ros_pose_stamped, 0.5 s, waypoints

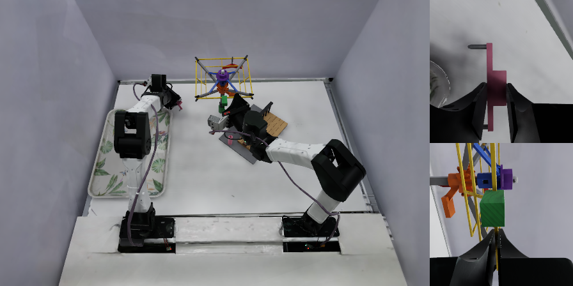R 425 -29 262, 90 43 -3, 2 2 100, 4. L 578 231 69, 71 -10 -70, 48 -65 58, 24. Camera -173 54 959, 50 0 -87, -1 -100 0
right_pose: {position: {x: 0.4252, y: -0.0286, z: 0.2625}, orientation: {x: 0.379, y: 0.609, z: 0.588, w: 0.374}}
right_gripper: {position: 0.0037}
left_pose: {position: {x: 0.5783, y: 0.2312, z: 0.0691}, orientation: {x: 0.847, y: 0.364, z: 0.332, w: 0.200}}
left_gripper: {position: 0.0237}

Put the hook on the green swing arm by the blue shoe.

right_pose: {position: {x: 0.4373, y: -0.0524, z: 0.2621}, orientation: {x: 0.279, y: 0.659, z: 0.638, w: 0.284}}
right_gripper: {position: 0.0000}
left_pose: {position: {x: 0.5460, y: 0.1886, z: 0.1143}, orientation: {x: 0.772, y: 0.343, z: 0.364, w: 0.393}}
left_gripper: {position: 0.0000}
